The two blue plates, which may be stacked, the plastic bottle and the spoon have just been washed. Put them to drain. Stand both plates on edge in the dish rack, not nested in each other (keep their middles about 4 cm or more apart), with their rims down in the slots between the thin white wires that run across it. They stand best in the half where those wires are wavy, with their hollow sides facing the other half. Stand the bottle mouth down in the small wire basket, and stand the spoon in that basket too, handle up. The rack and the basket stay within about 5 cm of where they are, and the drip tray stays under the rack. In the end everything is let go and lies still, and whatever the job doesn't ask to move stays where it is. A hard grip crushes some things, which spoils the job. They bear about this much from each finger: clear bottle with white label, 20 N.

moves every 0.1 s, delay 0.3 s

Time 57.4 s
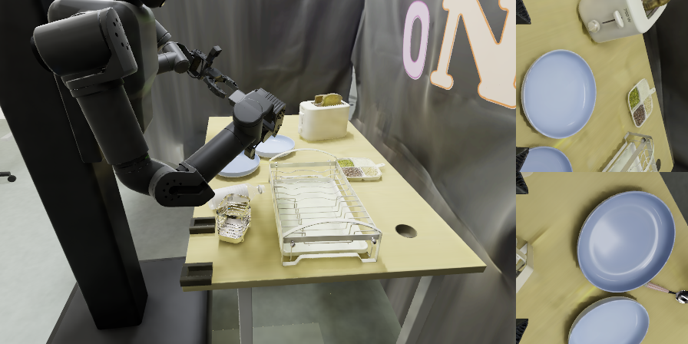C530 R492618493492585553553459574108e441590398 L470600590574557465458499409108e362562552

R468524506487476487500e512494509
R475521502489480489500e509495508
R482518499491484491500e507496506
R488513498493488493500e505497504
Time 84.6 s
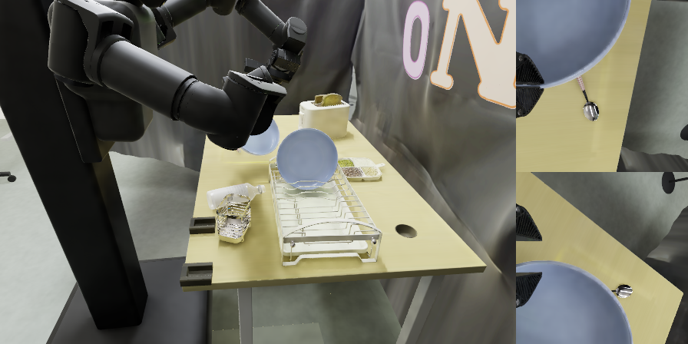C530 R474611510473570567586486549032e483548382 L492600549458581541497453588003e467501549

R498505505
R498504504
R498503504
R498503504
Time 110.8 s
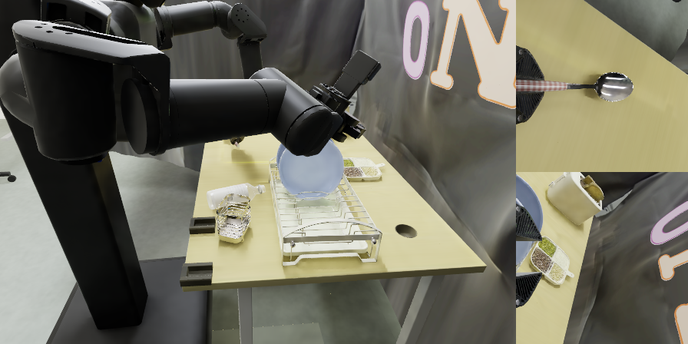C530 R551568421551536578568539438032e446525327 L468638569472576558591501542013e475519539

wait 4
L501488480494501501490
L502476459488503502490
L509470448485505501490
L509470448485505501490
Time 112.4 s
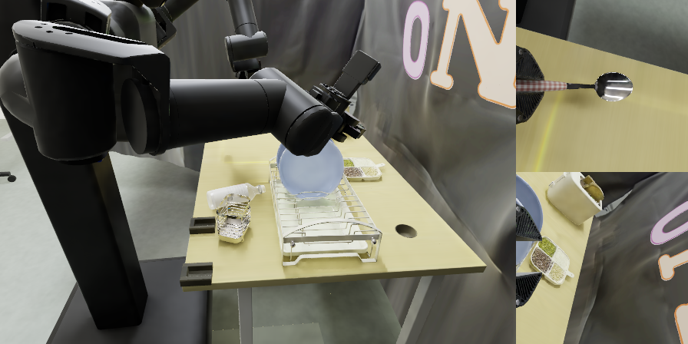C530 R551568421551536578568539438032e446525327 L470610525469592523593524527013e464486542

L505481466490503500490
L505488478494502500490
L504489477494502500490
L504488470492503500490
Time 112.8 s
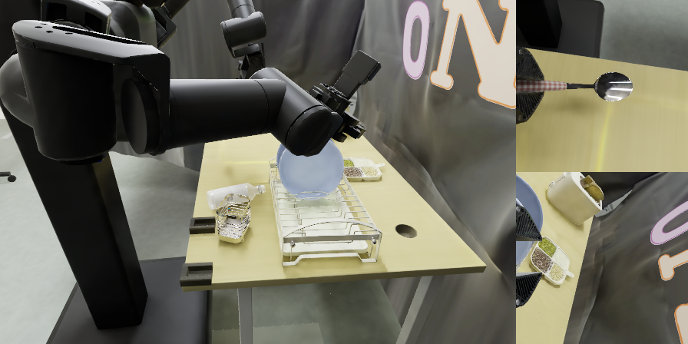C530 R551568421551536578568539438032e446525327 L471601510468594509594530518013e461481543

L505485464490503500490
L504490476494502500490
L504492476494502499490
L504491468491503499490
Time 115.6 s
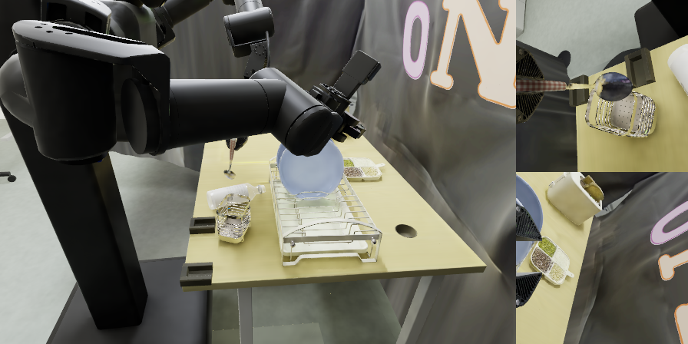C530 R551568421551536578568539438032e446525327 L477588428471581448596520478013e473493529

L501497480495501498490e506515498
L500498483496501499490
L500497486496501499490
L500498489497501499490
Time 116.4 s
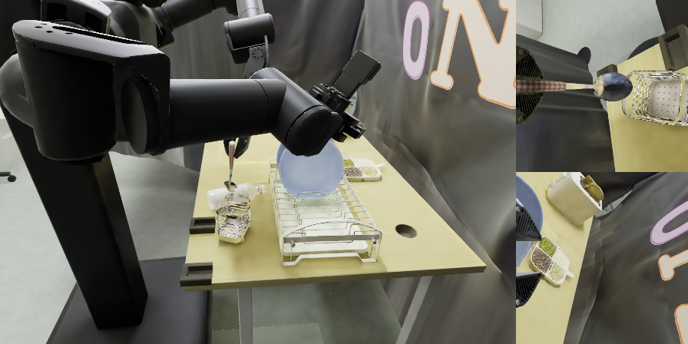C530 R551568421551536578568539438032e446525327 L477587417472576441595515474013e476499526

L500498492
L500499495498501500490
L500499496
L500499497
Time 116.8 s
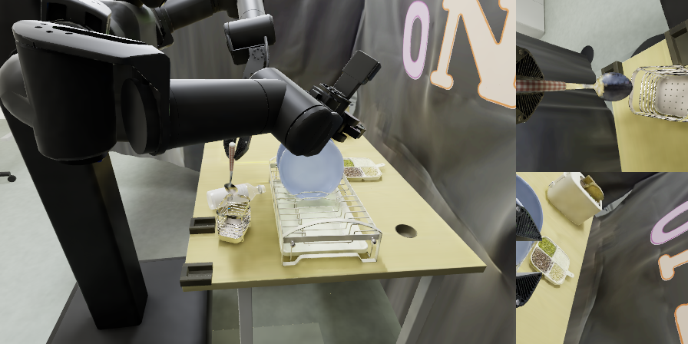C530 R551568421551536578568539438032e446525327 L478587415473575440596514474013e477501526

L500499498
hold
hold
hold
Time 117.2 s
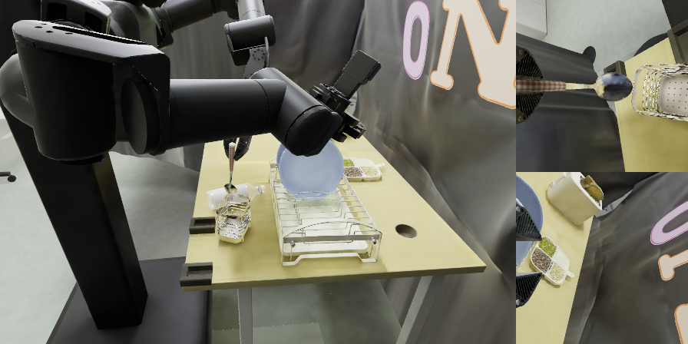C530 R551568421551536578568539438032e446525327 L478586414472574439595513473013e478502526

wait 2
L503515502
L507529503
L507539506
L504526505
L500526503
L500528501e503525500
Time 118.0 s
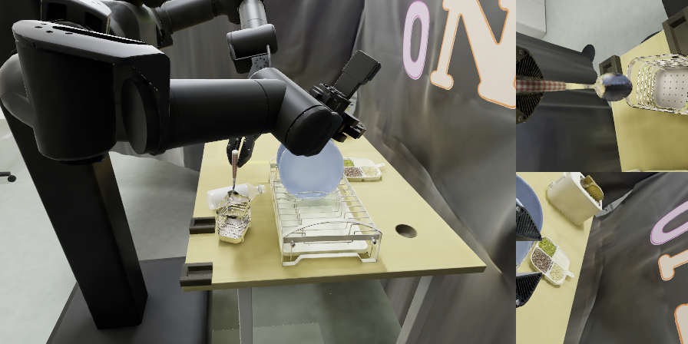C530 R551568421551536578568539438032e446525327 L480595414473574439595512473013e479507525

L498531502e502528500
L498524501
L500516500
L499514501
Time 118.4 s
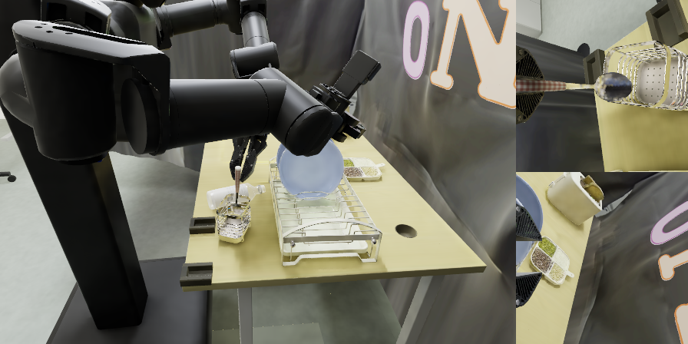C530 R551568421551536578568539438032e446525327 L480605415472574439595513473013e480514524

L500513501
L500512501
L499510501e499514503
L499509501e499514504
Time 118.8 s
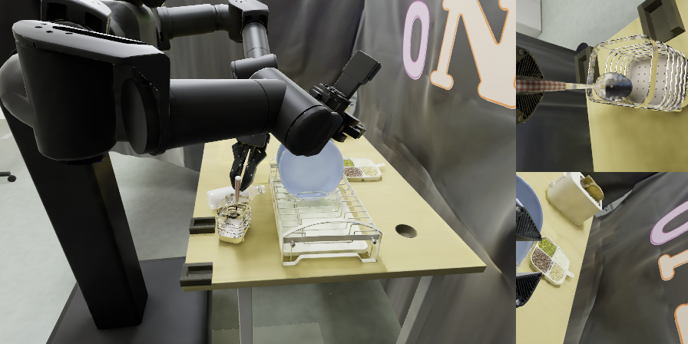C530 R551568421551536578568539438032e446525327 L480611415472574439595513473013e480520524

L499506501
L500506501
L501506501
L500507501
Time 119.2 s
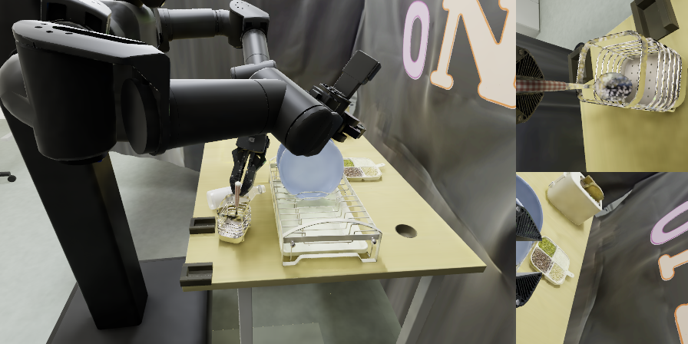C530 R551568421551536578568539438032e446525327 L480614415472574439595513473013e480524524

L500505501
L499502501e499506502
L500501502e499505503
hold
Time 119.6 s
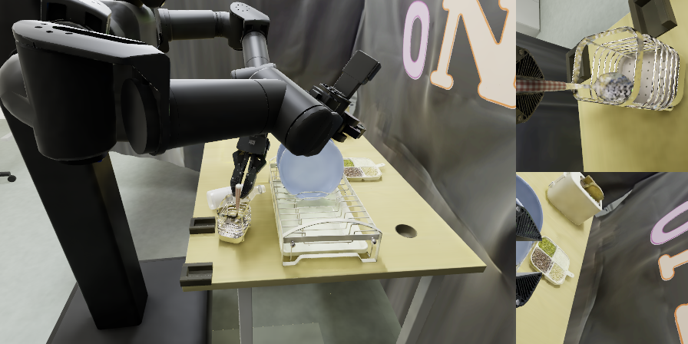C530 R551568421551536578568539438032e446525327 L480616415472574439595513473013e480525524

hold
hold
hold
hold
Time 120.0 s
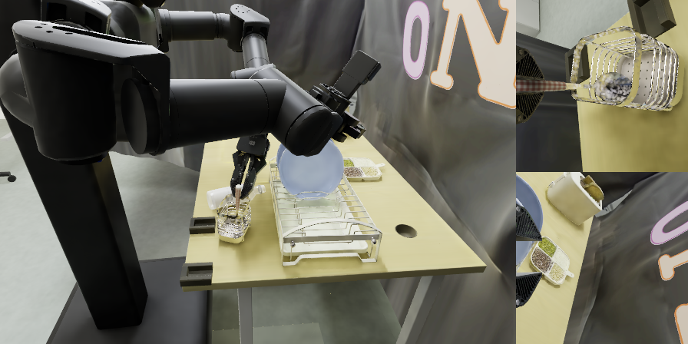C530 R551568421551536578568539438032e446525327 L480616415472574439595513473013e480526525

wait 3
L500504498
L499508496
L498507497500500500522
L499504499500500500522
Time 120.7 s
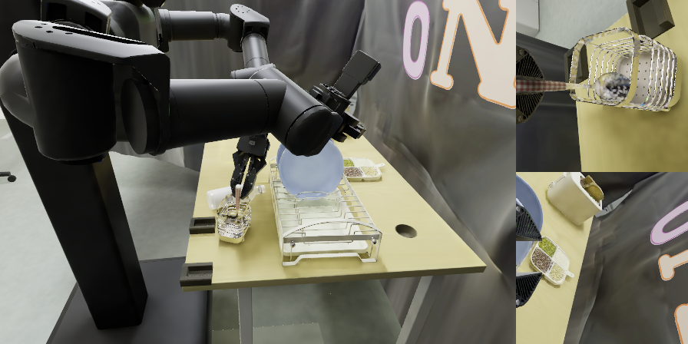C530 R551568421551536578568539438032e446525327 L481616415473574439595513473013e480527525

L500502500500500500519
L500502500500500500508
hold
hold
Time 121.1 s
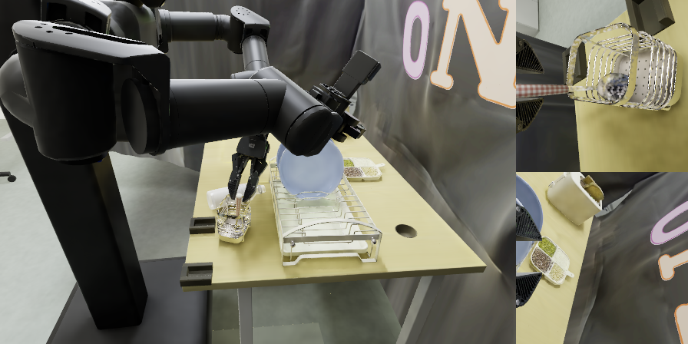C530 R551568421551536578568539438032e446525327 L480618414473574439595513473032e480528524

hold
hold
L502488506500500500540
L505475512500500500540
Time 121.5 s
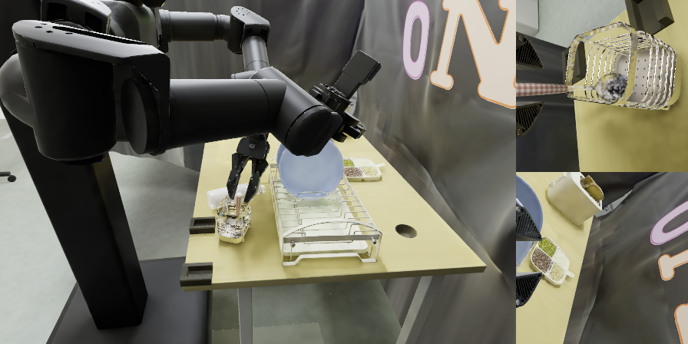C530 R551568421551536578568539438032e446525327 L480618414473574439595513473034e480527525

L511457518500499500540
L513446521500499499521
L514441522499500498510
L513440522e487467525
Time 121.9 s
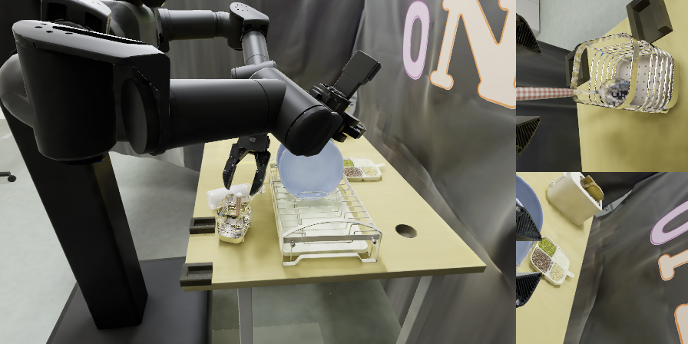C530 R551568421551536578568539438032e446525327 L481610419471574439595515473072e478522529

L509463513
L505485503
hold
hold
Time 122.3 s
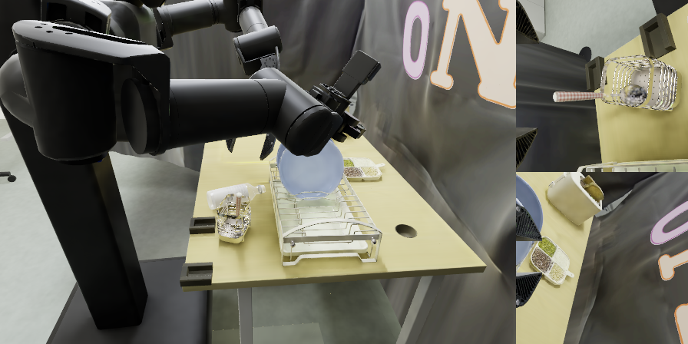C530 R551568421551536578568539438032e446525327 L486590426473574438595513473082e475512537

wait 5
L498503502502501499500e501499498
L492513507505505497500e502498496
L484524512508511493500e503497492
L477535520511515491500e504495490
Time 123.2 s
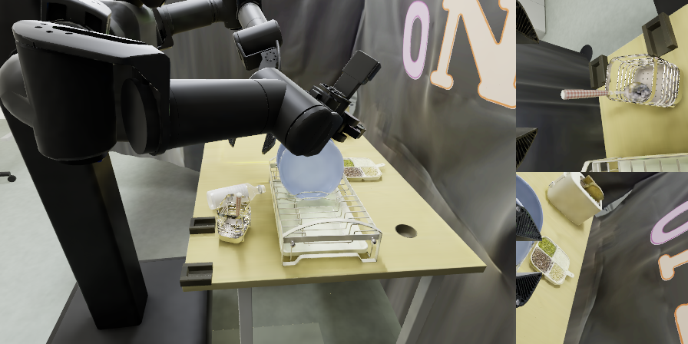C530 R551568421551536578568539438032e446525327 L485590427473575439595513473082e475510537

L473540528514519489500e504494487
L473542534516522487500e504493485
L475540537516525485500e505492484
L478537539515526485500e504491483
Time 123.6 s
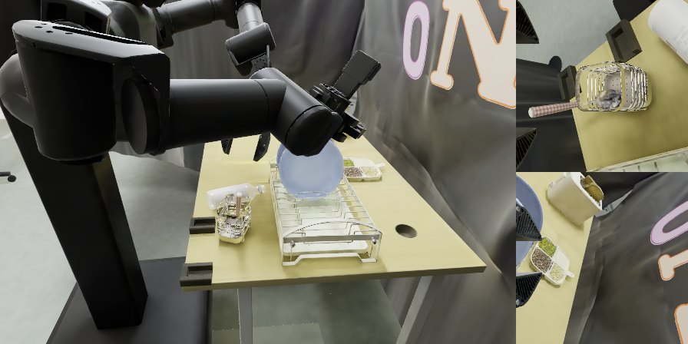C530 R551568421551536578568539438032e446525327 L478602434473586456590505456082e476508534

L482532539514526486500e503491483
L485526536512525486500e503491484
L488520532510524487500e502492485
L489515527508521490500e502493486
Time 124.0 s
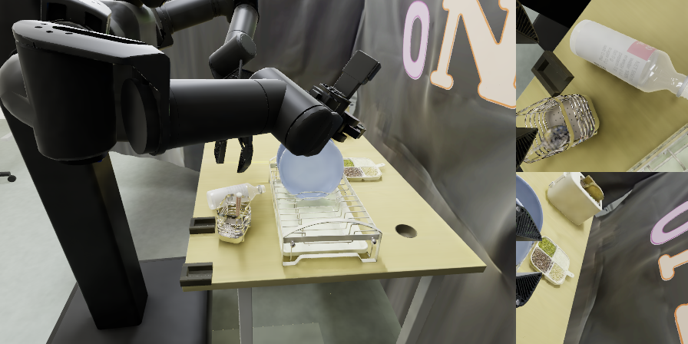C530 R551568421551536578568539438032e446525327 L471617449484597483569499427082e478505527

L492510521507517492500e501494488
L494507515505513494500e501496490
L495504509503508497500e501497494
L497502505501503499500e500499498
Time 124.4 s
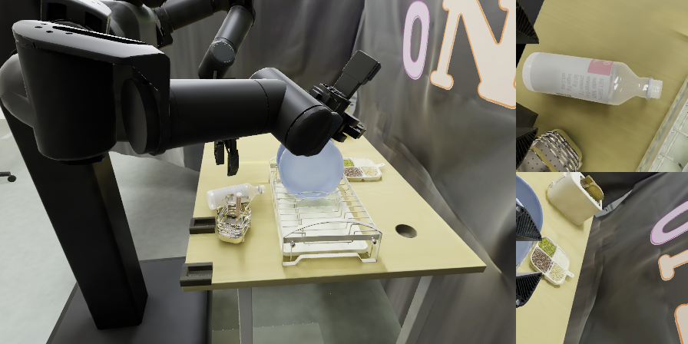C530 R551568421551536578568539438032e446525327 L468623460497600498544499410082e478503522

L500501502
hold
hold
hold
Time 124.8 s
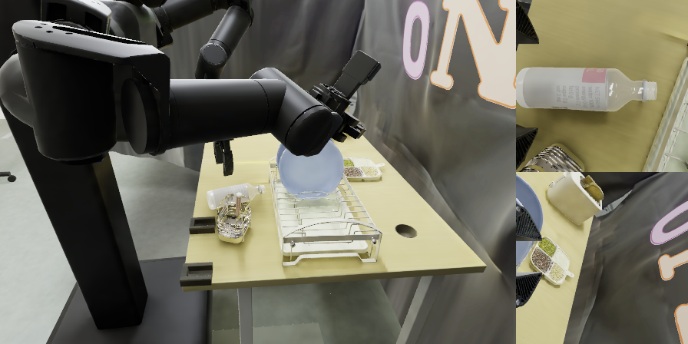C530 R551568421551536578568539438032e446525327 L467623462500600500537500407082e479503520

hold
L500515499500501500500
L499530498
L496539498501502501500
L496525500e505528499
L497524500e503529502
L497532500
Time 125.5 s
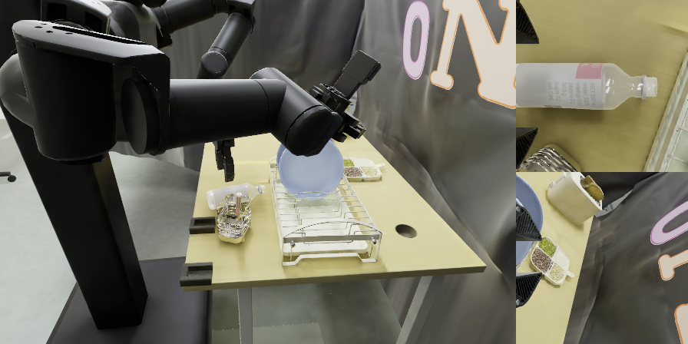C530 R551568421551536578568539438032e446525327 L467632461501600499536499407082e480508518

L496539500
L496528501
L496519501
L498516500
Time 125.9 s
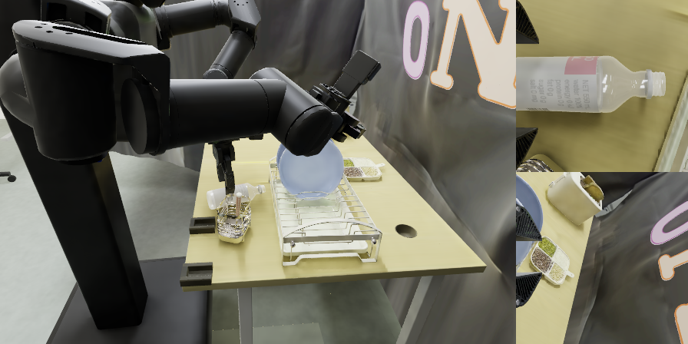C530 R551568421551536578568539438032e446525327 L468644461501600499535499406082e481518516

L497511500500500501495
L497505500500500501495
L499502499500500500492
L499501500500500500492
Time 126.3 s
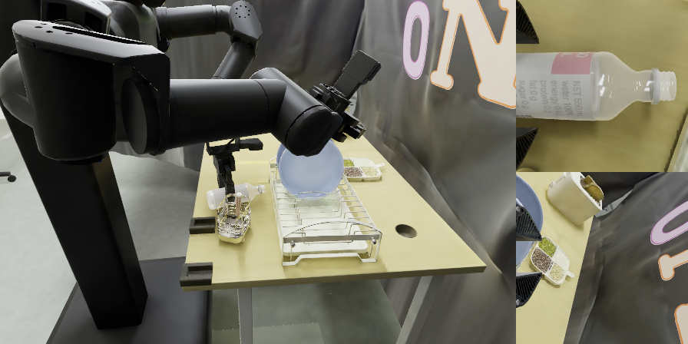C530 R551568421551536578568539438032e446525327 L467650461500600500535500406081e482523514

L498501500500500500492
L499501500500500500492
L499501500500500500492
L499500500500500500492
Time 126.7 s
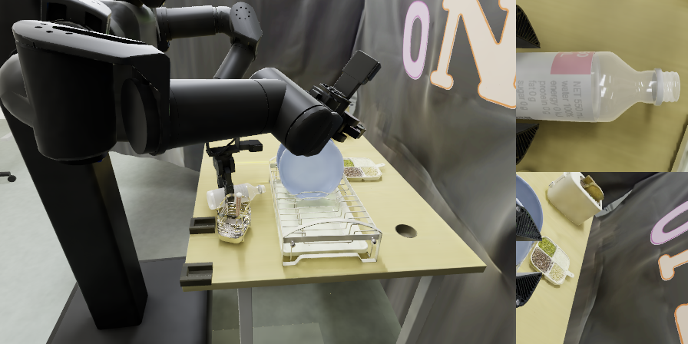C530 R551568421551536578568539438032e446525327 L467650461500600500536500407072e482524514

L500500500500500500492
L500500500500500500492
L500500500500500500492
L500500500500500500492
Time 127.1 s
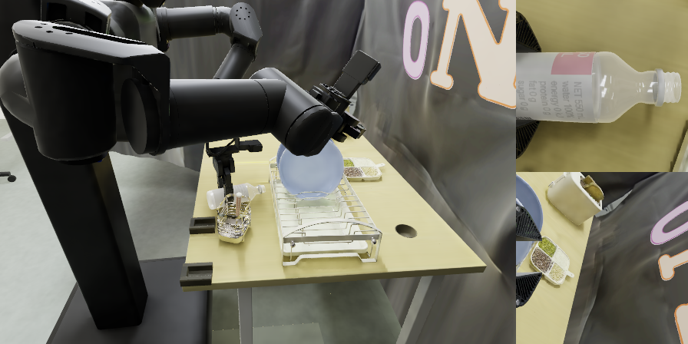C530 R551568421551536578568539438032e446525327 L467650461500600500536500407063e482524514

L500500500500500500495
L500500500500500500506
L500492500
L500484500
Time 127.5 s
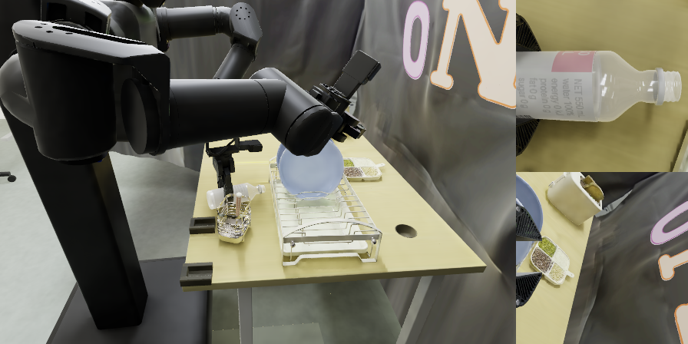C530 R551568421551536578568539438032e446525327 L467650461500600500536500407061e482523514

L502462499
L503445499
L505437497
L505436497
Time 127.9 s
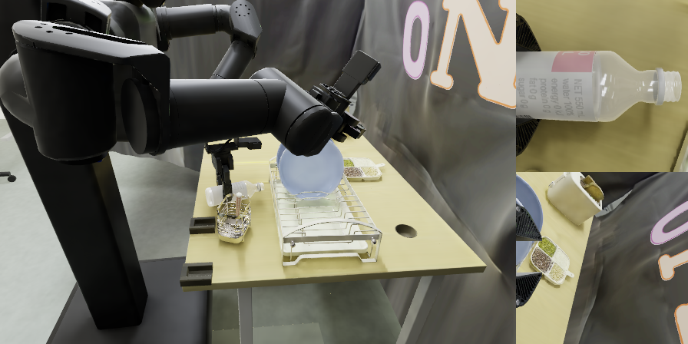C530 R551568421551536578568539438032e446525327 L465644462499600501536501407061e481518516

L505436497
L505436497e484466527
L505461497e490483518
L503486496
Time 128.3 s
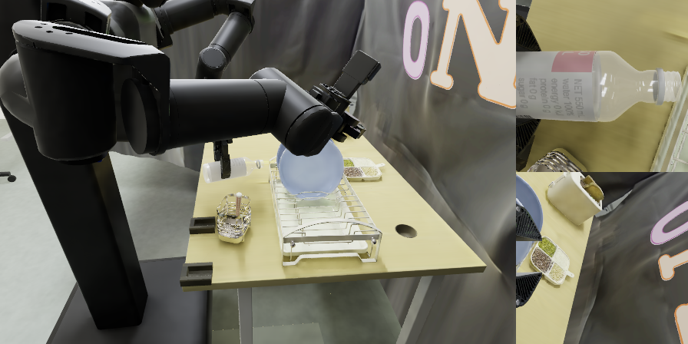C530 R551568421551536578568539438032e446525327 L465619462499600501536501407061e478504523

L500498499
hold
hold
hold
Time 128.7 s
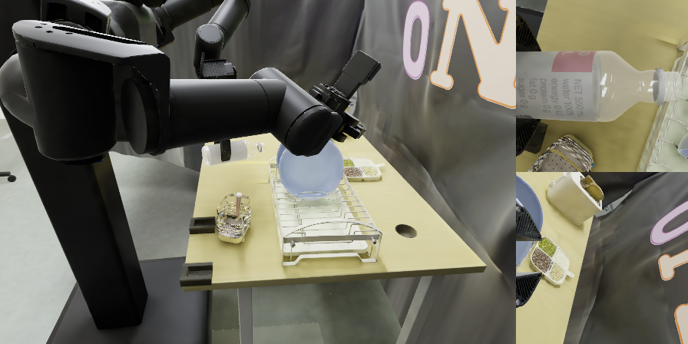C530 R551568421551536578568539438032e446525327 L467610461500600500536500407061e475499531

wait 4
L501497494494496502500
L503493488487491503500
L503493486484488504500
L502493486484489505500
L502493485484489506500
L503493485484489507500
L503493486484490508500
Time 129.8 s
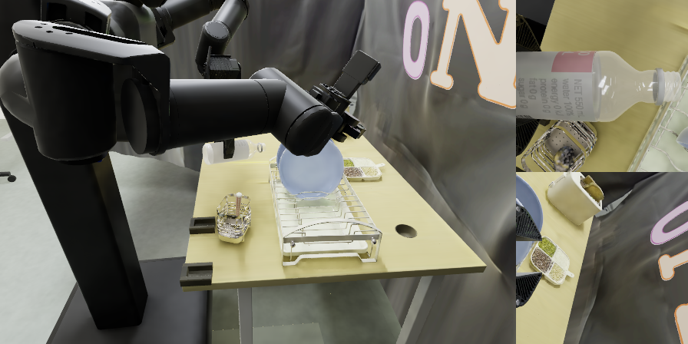C530 R551568421551536578568539438032e446525327 L468606456496598479548484414061e471503541

L504493486484490509500
L504493486485490510500
L504493486485490510500
L505493486485491510500
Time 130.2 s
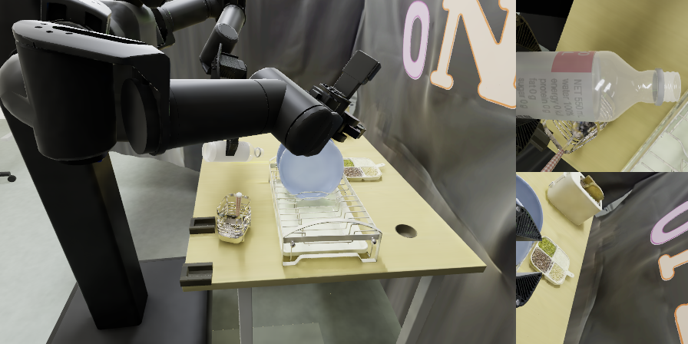C530 R551568421551536578568539438032e446525327 L469603449490590457562472427061e465510553

L505494487485491511500
L505494487485491511500
L504494487485491511500
L504494486485491511500
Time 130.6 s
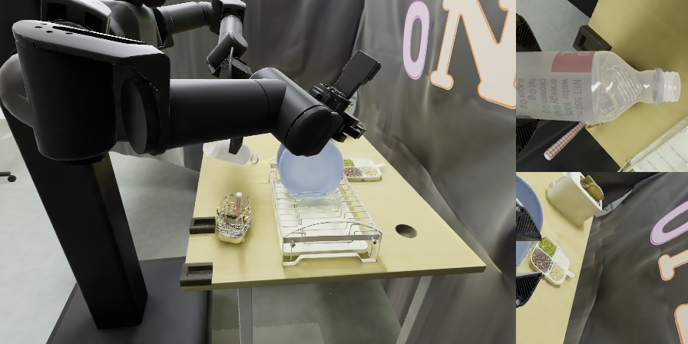C530 R551568421551536578568539438032e446525327 L470599443485576437575468442061e460518560

L504494487485491511500
L504494487486491511500
L505494487486491511500
L504494487485492511500
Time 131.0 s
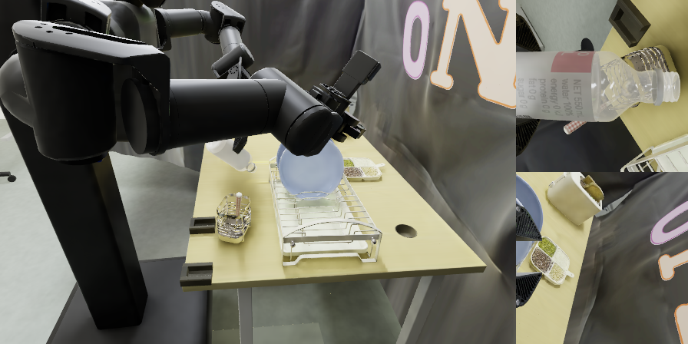C530 R551568421551536578568539438032e446525327 L472595437483558420586469459061e456527563

L504495487485493512500
L504496487486494512500
L504495486486495512500
L501498492491497508500
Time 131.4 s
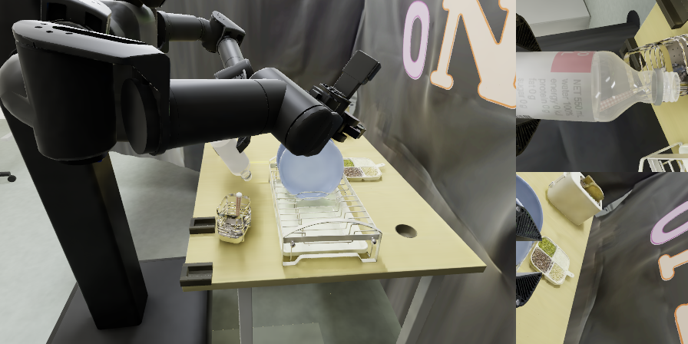C530 R551568421551536578568539438032e446525327 L473591432485537408594477475061e454535564

L501499493492498507500
L502496491491498508500
L501498491492499509500
L500500495495499505500
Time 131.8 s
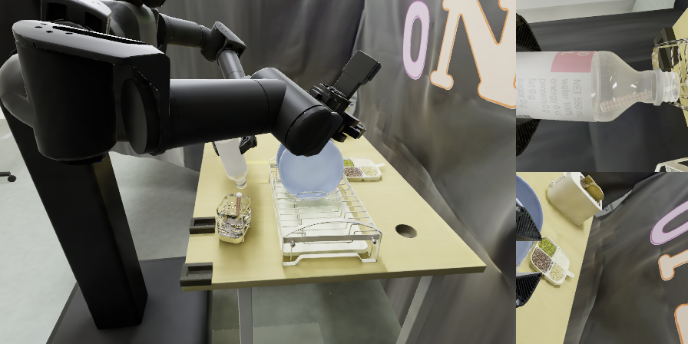C530 R551568421551536578568539438032e446525327 L475589428486520403597485483062e454542562

L501500496496499504500
L501499495495499505500
L501499494495500505500
L500500495495500505500
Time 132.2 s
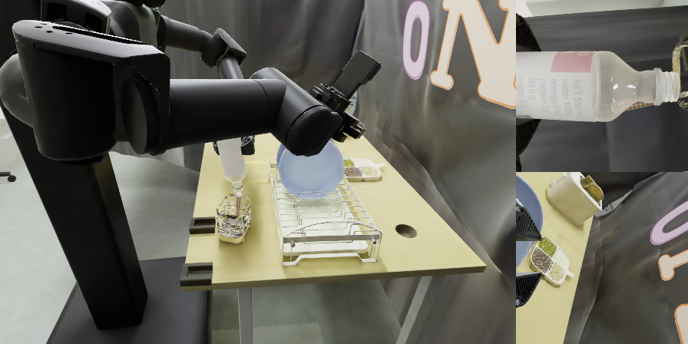C530 R551568421551536578568539438032e446525327 L475587426486511402599493485062e454547559

L501499495495499505500
L500500495496499504500
L499500497498500502500
hold
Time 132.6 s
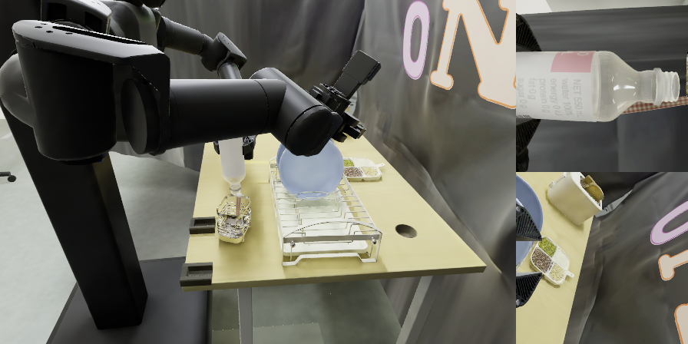C530 R551568421551536578568539438032e446525327 L476586424486502401599499486062e454550557

hold
hold
L500514499
L501527499
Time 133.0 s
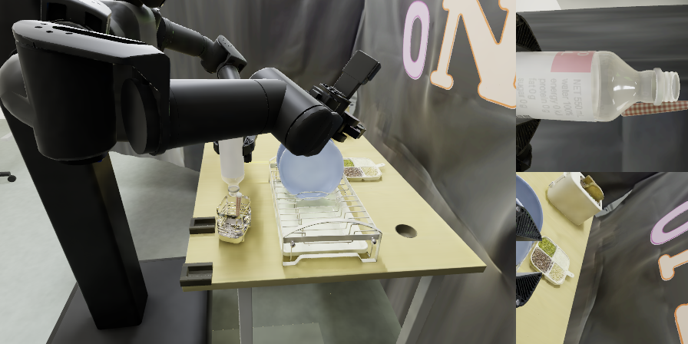C530 R551568421551536578568539438032e446525327 L476586423486501401599500486062e454552556

L500535499
L499535499500500501500
L499535499
L498534500
L498530500
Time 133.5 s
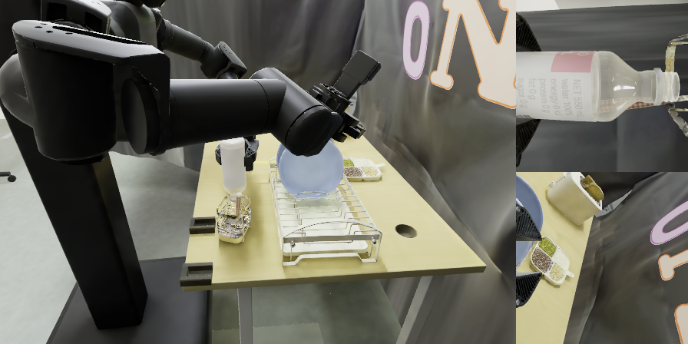C530 R551568421551536578568539438032e446525327 L477597423486500401599499486062e454558552

L498524500
L498517500
L498513500
L498512499
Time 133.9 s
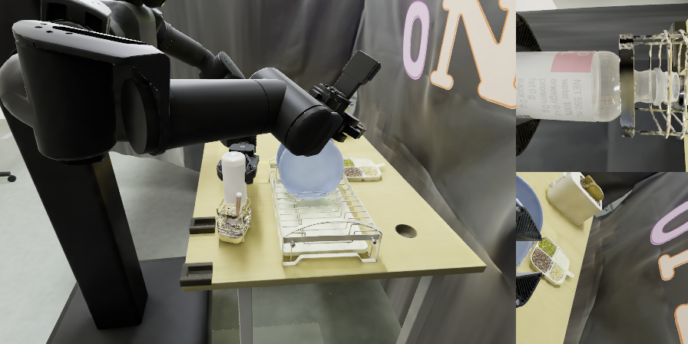C530 R551568421551536578568539438032e446525327 L477608423487500401599500487062e453564547

L499511499
L499509500
L499507500
L499507500
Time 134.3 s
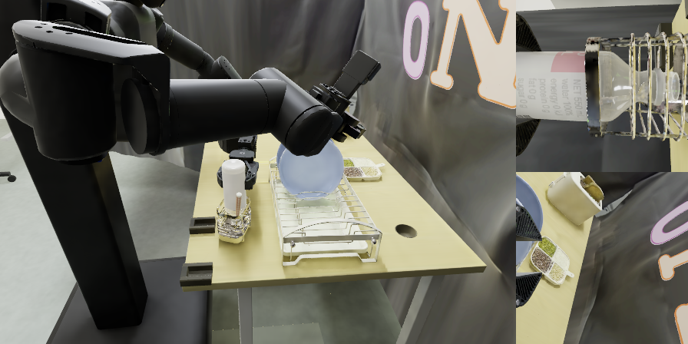C530 R551568421551536578568539438032e446525327 L477612423486500401599500486062e453566545

L499506499
L499506499
L499505499
L499503500
